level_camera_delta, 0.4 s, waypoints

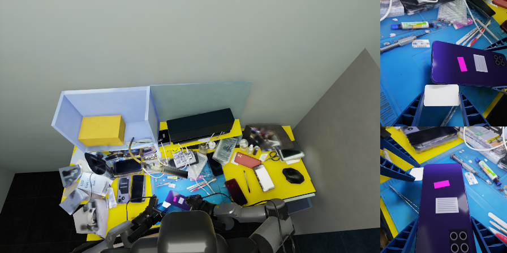R -33 1275 206, -70 64 31, 41 0 91, 73. L -152 1275 193, 51 62 59, 86 -34 -39, 46. Camera 1348, 0 87 49, 100 1 0

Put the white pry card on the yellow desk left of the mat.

R500500500500500500485 L491500506501500500486
